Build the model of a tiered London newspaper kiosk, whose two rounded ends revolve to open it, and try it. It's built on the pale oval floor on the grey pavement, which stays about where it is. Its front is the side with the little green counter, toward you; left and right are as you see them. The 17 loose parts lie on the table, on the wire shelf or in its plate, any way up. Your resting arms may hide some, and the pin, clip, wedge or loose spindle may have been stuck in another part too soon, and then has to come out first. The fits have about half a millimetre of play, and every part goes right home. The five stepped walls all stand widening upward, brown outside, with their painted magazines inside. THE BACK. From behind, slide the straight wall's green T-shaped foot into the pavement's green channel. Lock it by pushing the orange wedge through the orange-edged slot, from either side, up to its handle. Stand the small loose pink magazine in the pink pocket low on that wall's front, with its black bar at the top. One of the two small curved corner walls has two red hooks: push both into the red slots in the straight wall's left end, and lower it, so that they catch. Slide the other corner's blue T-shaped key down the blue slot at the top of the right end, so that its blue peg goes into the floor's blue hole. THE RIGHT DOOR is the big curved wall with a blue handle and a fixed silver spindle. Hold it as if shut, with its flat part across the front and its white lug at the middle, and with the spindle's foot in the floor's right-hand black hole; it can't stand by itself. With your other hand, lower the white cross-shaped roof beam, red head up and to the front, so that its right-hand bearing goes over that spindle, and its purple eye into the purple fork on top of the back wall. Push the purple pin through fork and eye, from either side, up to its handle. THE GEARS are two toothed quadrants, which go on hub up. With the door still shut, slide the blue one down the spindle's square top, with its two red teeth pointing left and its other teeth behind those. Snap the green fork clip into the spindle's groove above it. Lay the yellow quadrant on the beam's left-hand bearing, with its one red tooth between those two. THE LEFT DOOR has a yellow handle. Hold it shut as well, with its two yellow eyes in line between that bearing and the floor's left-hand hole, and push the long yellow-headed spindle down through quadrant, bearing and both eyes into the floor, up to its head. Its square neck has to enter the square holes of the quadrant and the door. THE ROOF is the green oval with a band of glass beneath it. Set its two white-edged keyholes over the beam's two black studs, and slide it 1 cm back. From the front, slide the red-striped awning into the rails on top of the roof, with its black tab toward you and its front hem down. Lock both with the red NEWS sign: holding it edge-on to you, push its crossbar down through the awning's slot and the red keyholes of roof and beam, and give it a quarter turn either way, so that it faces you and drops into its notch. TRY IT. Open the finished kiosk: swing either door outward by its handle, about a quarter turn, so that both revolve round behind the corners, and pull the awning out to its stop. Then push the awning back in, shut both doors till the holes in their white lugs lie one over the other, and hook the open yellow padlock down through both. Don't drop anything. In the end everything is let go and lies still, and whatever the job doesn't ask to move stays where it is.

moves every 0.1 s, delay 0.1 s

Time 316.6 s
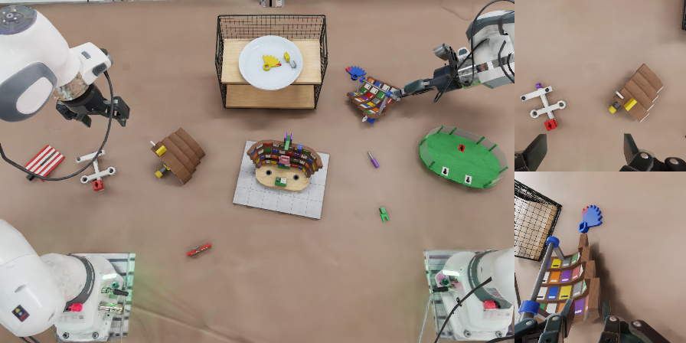C571 R603755404427568506565567536032e630621325 L401697350500600500600500502078e348599247

R500505500500500497500
R500505500500500497500
R500504500
R500503499
hold
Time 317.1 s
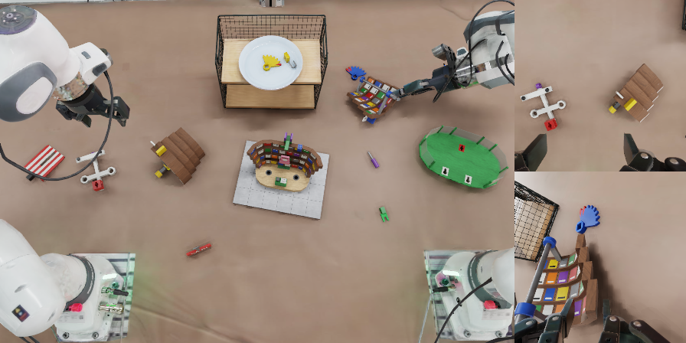C571 R602756404428569506566565537032e629621325 L401697350500600500600500502078e348599247

R502500499
R502499499
R502499499
hold
hold
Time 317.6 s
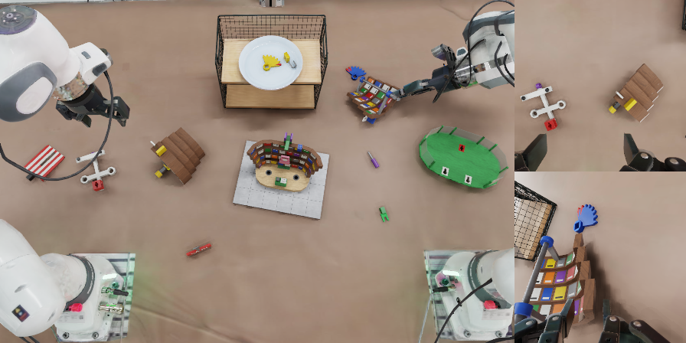C571 R603756404429570506567565537032e629621325 L401697350500600500600500502078e348599247

R499499499
R499499499
R499499499
R499499499
R499499499
R499499499
R499499499
hold
R500499499500500500468
R500499499500500500468
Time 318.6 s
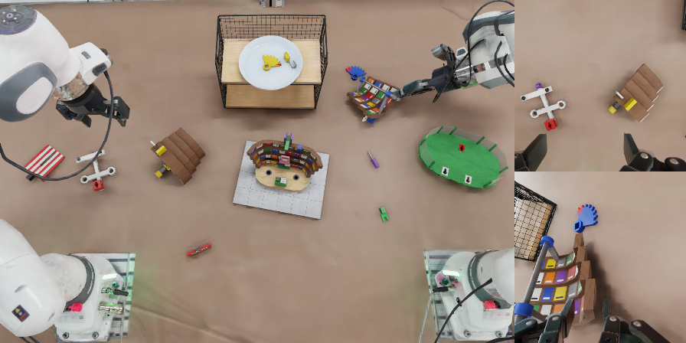C571 R603756404429570506567565536031e629621325 L401697350500600500600500502078e348599247

R500499499500500500470
R500499499500500500485
R500499499500500500488
R500499499500500500488
R500499499500500500488
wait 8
R500492499
R500485499
R500465498
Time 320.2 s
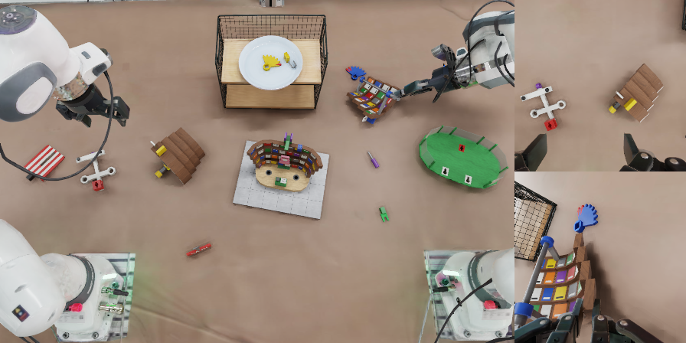C571 R603756404429570506567565536011e629620324 L401697350500600500600500502078e348599247

R499445497
R498434490498499499490
R496430484497500499490
R495435477496500499490
R494442472496500498490
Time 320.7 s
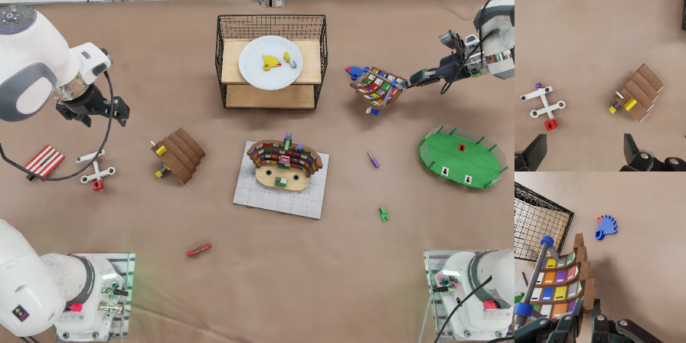C571 R602737402429571505568565533011e631611314 L401697350500600500600500502078e348599247

R495447469495499498490
R495449470495499498490
R496449471495500497490
R496449473495500497490
R496448473495500497490
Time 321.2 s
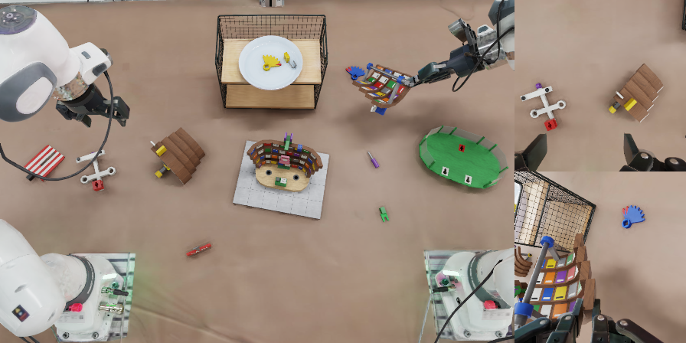C571 R599720392431573499570566528011e634601298 L401697350500600500600500502078e348599247

R496447474496500498490
R496447474496500498490
R497447474496500498490
R496448473495501497490
R495449473495501496490
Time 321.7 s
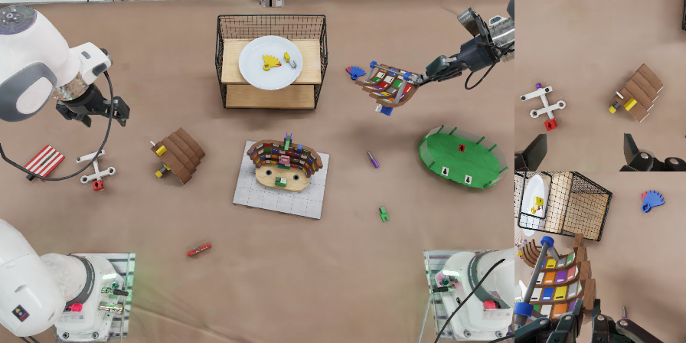C571 R597705383433574494571567523011e639596284 L401697350500600500600500502078e348599247

R492452471495501496490
R489454468495500496490
R487460465494501495490
R485464463493501494490
R483471461493501493490
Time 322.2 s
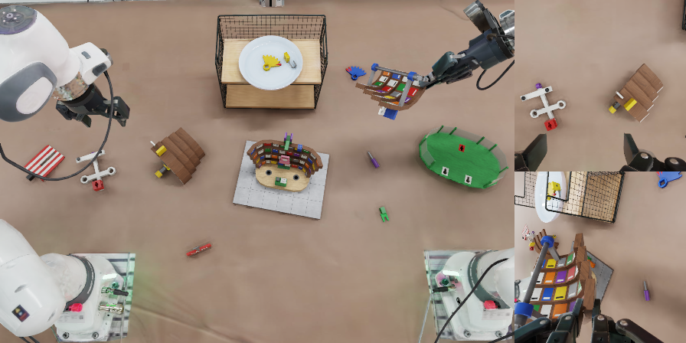C571 R593690371435575487573566515011e644594270 L401697350500600500600500502078e348599247

R481475459493501493490
R479481459493501493490
R479485458492502492490
R478488459492502492490
R478489460492502492490
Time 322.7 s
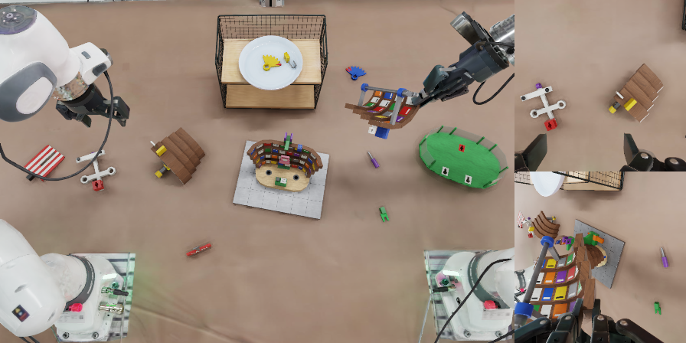C571 R584684354440577477578563506011e646594258 L401697350500600500600500502078e348599247

R477489461492502491490
R476490462492502491490
R474490463492502490490
R473491464491502490490
R471492466491502489490
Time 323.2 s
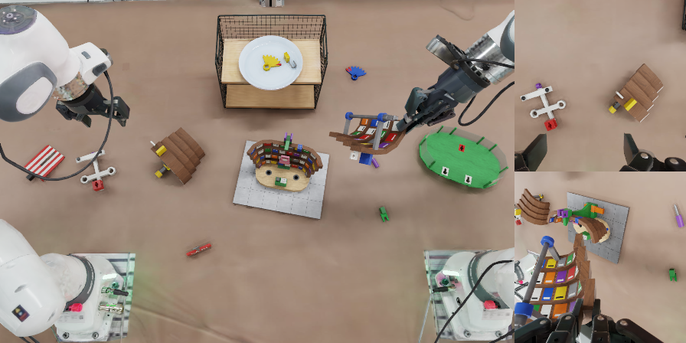C571 R572683336448578465584554494011e647595252 L401697350500600500600500502078e348599247

R470493468491503489490
R467495470490503489490
R464496472489503489490
R460497476488503489490
R455499480487503489490
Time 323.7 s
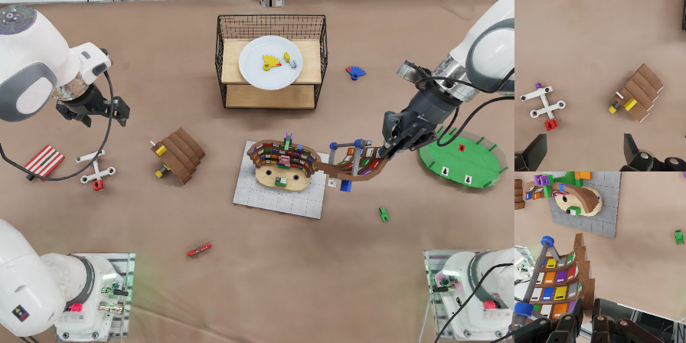C571 R562684322458579456591540486011e645595251 L401697350500600500600500502078e348599247

R452507491486503487490
R449513501484503486490
R452521516484502485490
R454527528483502485490
R461531536485501487490
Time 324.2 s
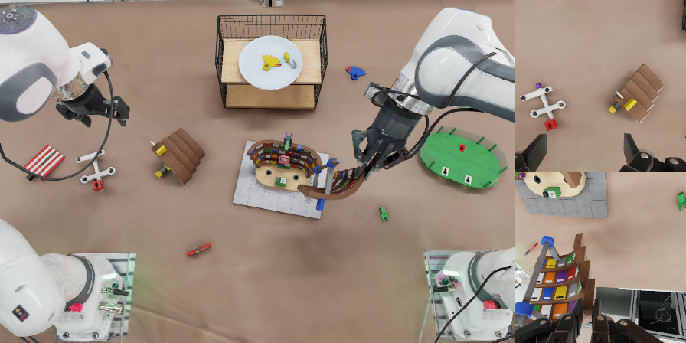C571 R548690314471577443595517475011e636594264 L401697350500600500600500502078e348599247

R467534540487500487490
R475534537490499489490
R479532532493499491490
R484528524496498494490
R487524519498498496490
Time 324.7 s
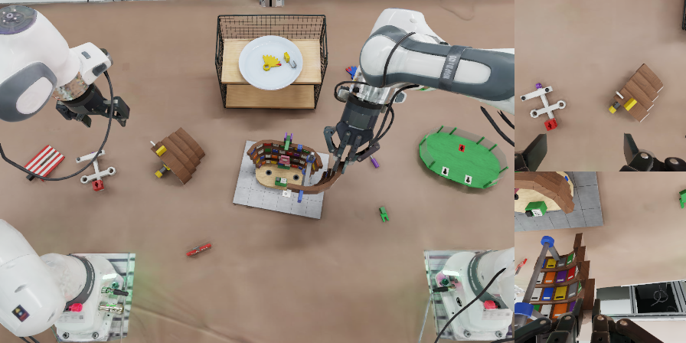C571 R541703322479572433596502471011e624597284 L401697350500600500600500502078e348599247

R490522515
R491522514
R492523514
R492525513
R493527512502498501490
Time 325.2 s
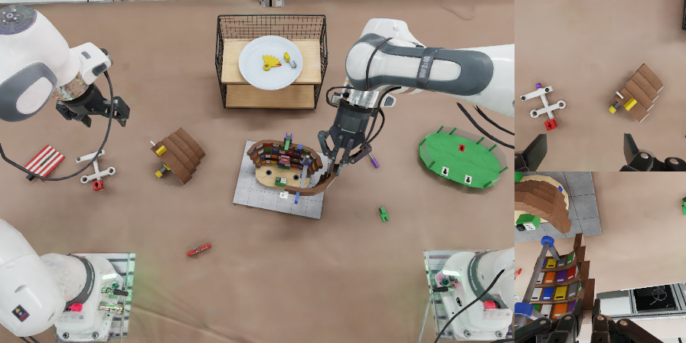C571 R540713323481570431596498471011e619600291 L401697350500600500600500502078e348599247

R493528511502497501490
R494529511502497502490
R495530510502497502490
R495526509502497502490
R495521509502497502490
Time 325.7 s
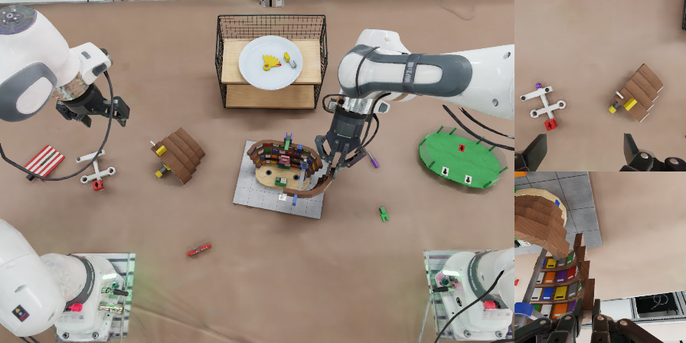C571 R540721324481570431596497471011e616602295 L401697350500600500600500502078e348599247

R494513508503497502490
R494507509503498502490
R494504508503498502490
R494503508503498503490
R494502508502498502490
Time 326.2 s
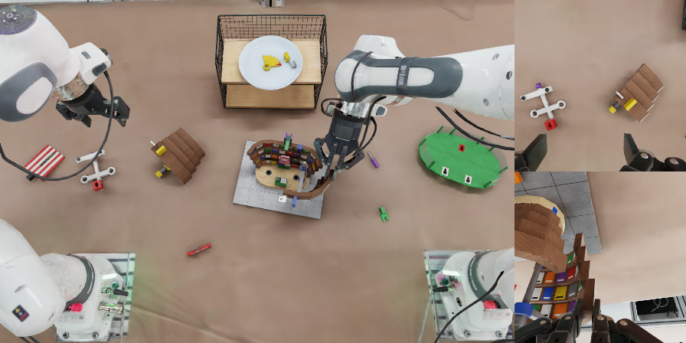C571 R540725324482570431596496471011e615604297 L401697350500600500600500502078e348599247

R494502508502498502490
R495502507502498502490
R496502506
R497501506
R498501505
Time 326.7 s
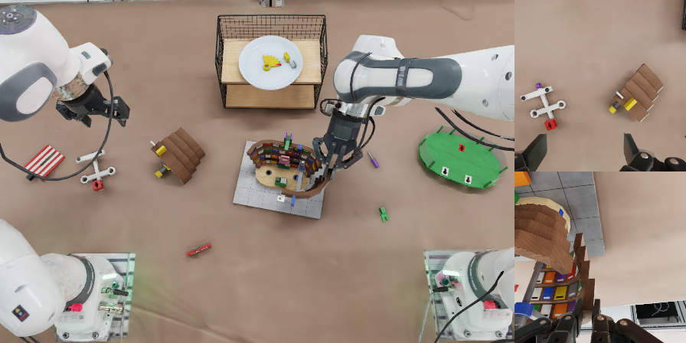C571 R539726325481572433596499472011e615604297 L401697350500600500600500502078e348599247

R499501504
R500500502
hold
R502499500
R502498499
